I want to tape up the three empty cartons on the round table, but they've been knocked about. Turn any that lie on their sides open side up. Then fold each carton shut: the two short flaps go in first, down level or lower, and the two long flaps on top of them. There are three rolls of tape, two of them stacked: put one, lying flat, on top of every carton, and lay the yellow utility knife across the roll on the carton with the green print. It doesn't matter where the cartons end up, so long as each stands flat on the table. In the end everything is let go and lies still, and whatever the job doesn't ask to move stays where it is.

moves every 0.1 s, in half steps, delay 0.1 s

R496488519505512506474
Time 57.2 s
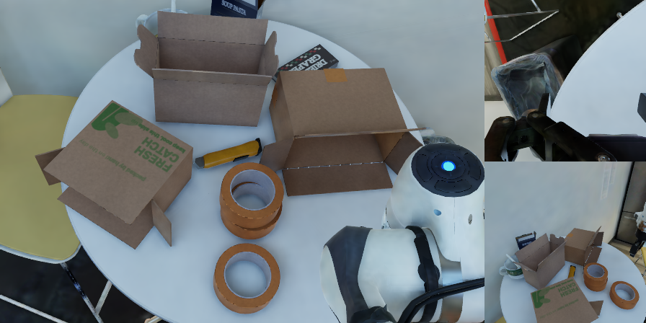C559 R587681314525597504406524524087e549573203

R490478537511526513474
R487468555516536519477
R485462565516542522487
R487462569517544525500
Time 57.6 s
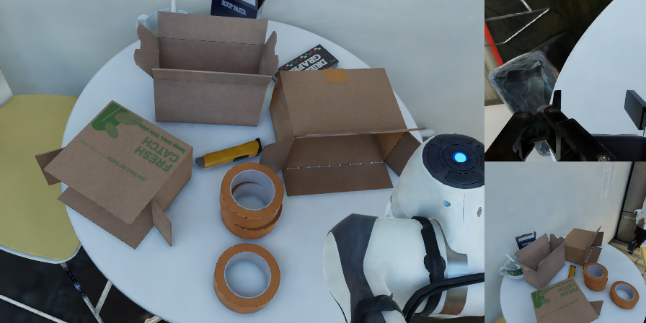C559 R585678318521598507408517535063e549573204

R487462569517544525500
R487464569515546523500
R485464568515546523500
R484464570516546526500
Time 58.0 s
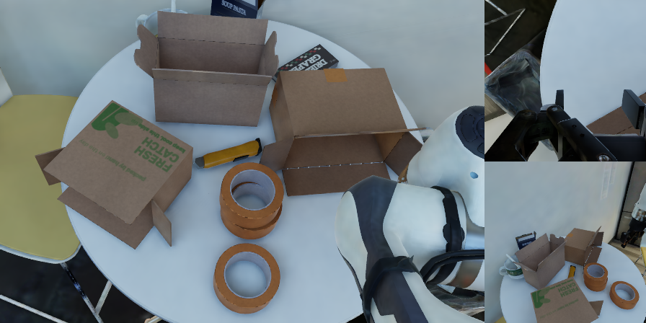C559 R584672327512598513417503555061e550572207

R484462570516546526500
R485462571517544525500
R484462573517544525500
R484464573517544525500
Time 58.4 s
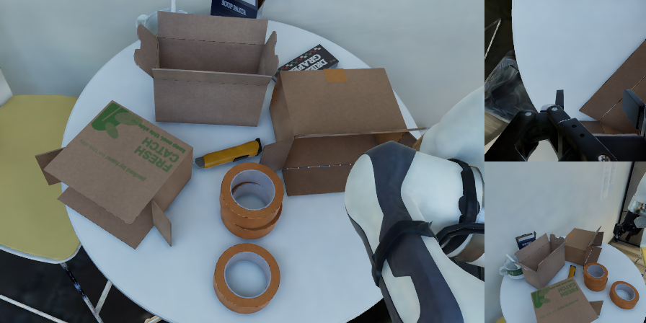C559 R581666337503598520433487573061e551572212

R484464573517546525500
R483464574517546525500
R482466576518546526500
R480472575517542525500
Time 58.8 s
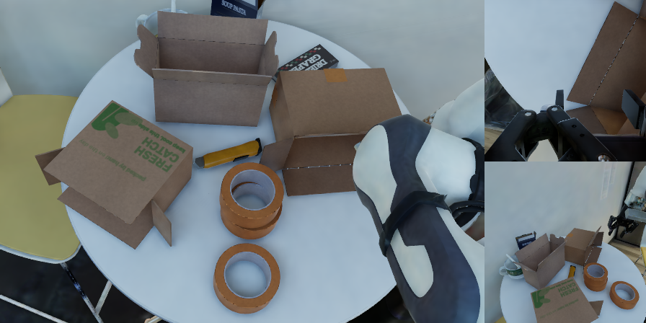C559 R580660347498596529453473584061e552572215

R481480567515538521500
R481488560511532518500
R484494543508522513500
R485496538508518513500
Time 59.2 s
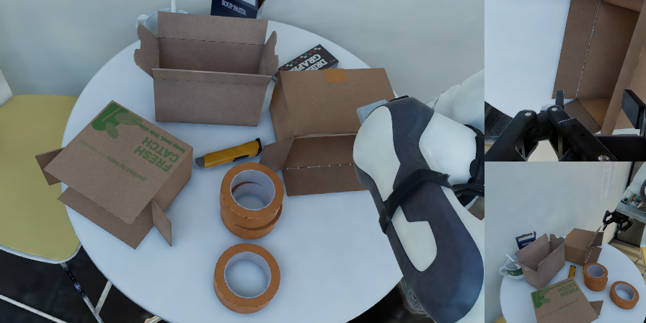C559 R578658354496593536469465588061e552572218

R487496535507518510500
R487496535507516510500
R485496534507516510500
R485496534506516512500
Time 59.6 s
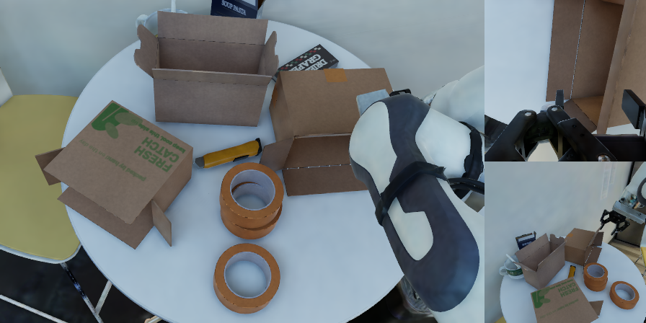C559 R577658357495592539476461589061e552572220

R486498532505516511500
R488498531506514509500
R488498526504510508500
R490498520502506507500
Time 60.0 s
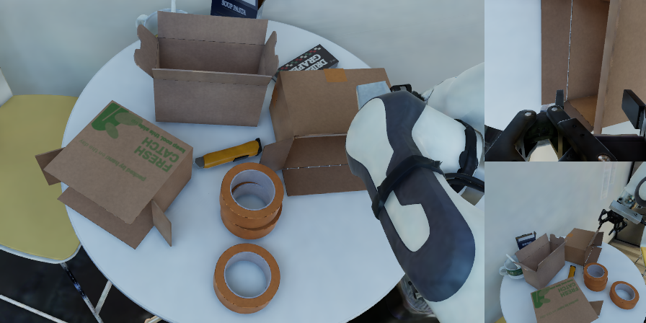C559 R577658360495591541482459589061e552572221

R491496516502504504500
R492496514502504504500
R491496513502504504500
R492496511
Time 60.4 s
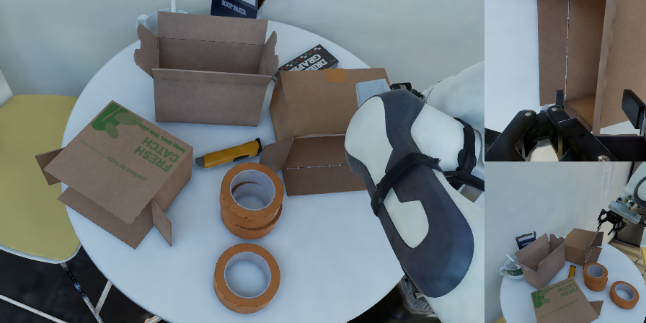C559 R577658361494591541483458589061e553572222

R493498510
R494500508
R496500505
hold
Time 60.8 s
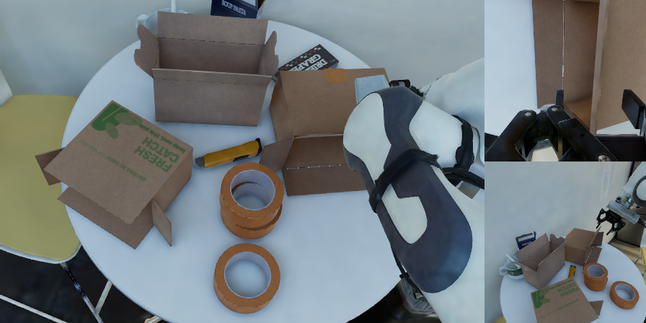C559 R576657362494591542485458589061e553572222

hold
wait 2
R496526512
R494552525
R494552525
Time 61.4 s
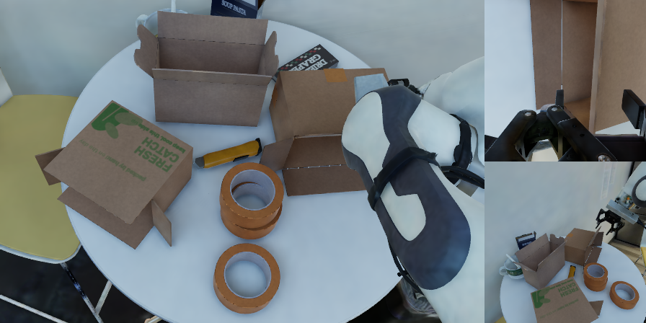C559 R575658363494590542486457589061e553572224

R492568531
R491574536
R494556528
R496536519500498500460
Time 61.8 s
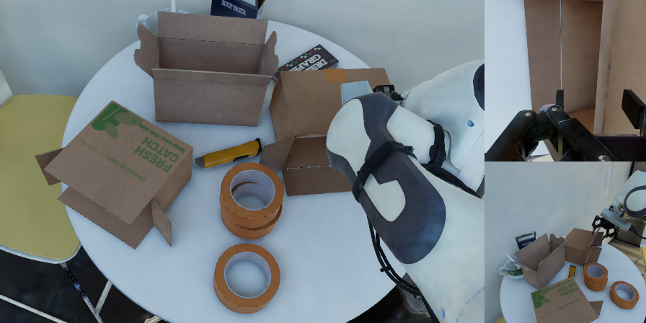C559 R574668367494590542486457589061e554573230

R500514510500496500460
R502498504500496500460
R502494501501496498460
R501496498501496498460
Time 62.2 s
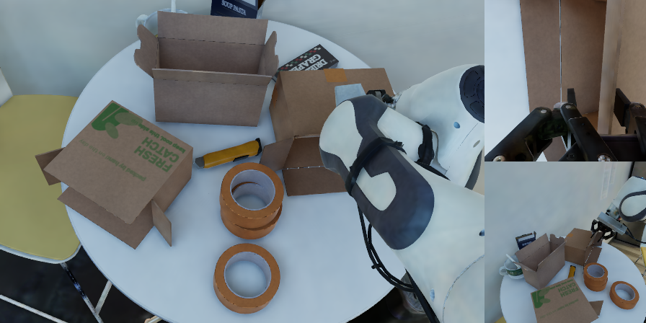C559 R574671369493591542487458590036e554574234

R501498496501496498469
R501500496500496500478
R501500496500498500486
R501506491498498499495
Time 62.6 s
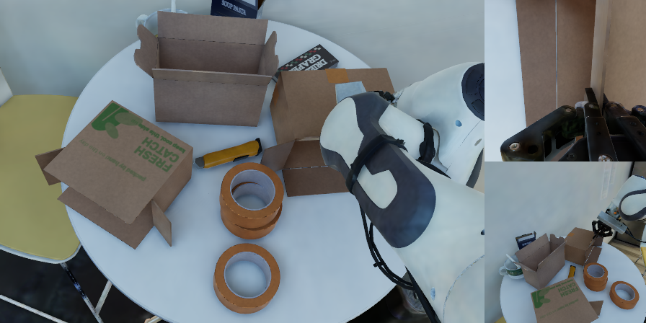C559 R573670370493590543485456589004e554574234

R503506490
R503506490
R501506491
R501506491
R501506491
R501506491
R501506491
R522476504497504500497
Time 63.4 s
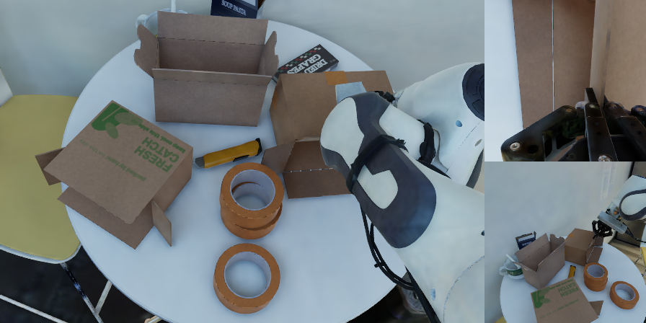C559 R573670370493590543485456589003e554574234

R544444517497510500497
R556408531497512500497
R561378545498514499497
R552360555501516498497
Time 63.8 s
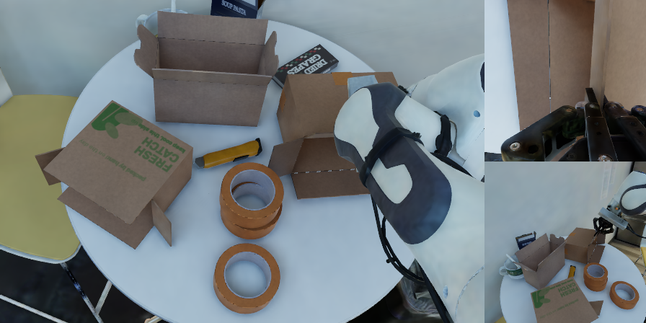C559 R578665371493591542487458590003e555574234

R541356562501516498497
R528394550501512498497
R519434539498510499497
R514470528498508499497
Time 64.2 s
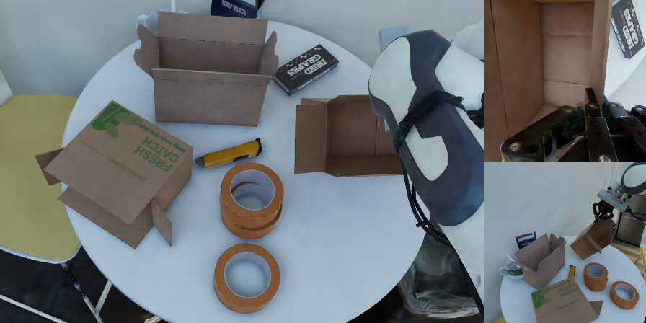C559 R583648376495590543490457590003e556574234

R514486525498508499497
R512490524498508499497
R512486524500508497497
R510484520501506498497
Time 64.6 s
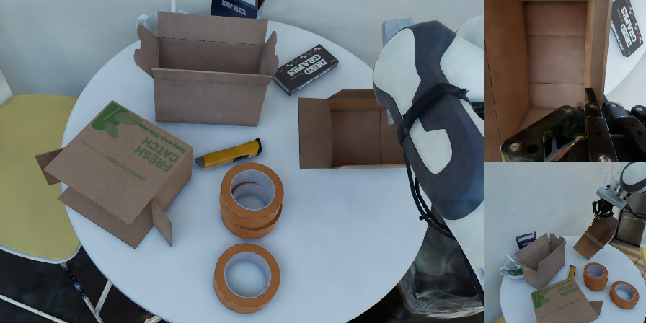C559 R584647377496591542491458590003e556574235

R505486514
R501492506
hold
hold
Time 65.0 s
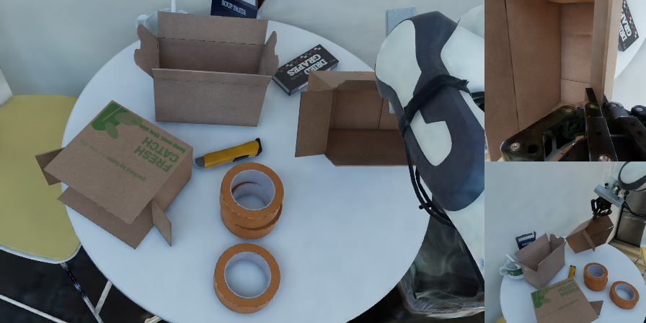C559 R585645379497590543493457590003e556575237

hold
hold
hold
hold
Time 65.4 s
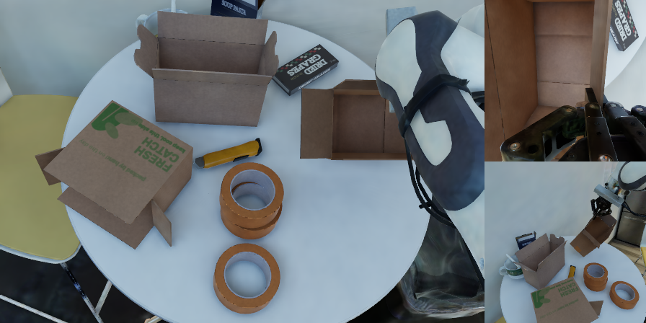C559 R585645379497590543493457590003e556575237

hold
hold
hold
hold
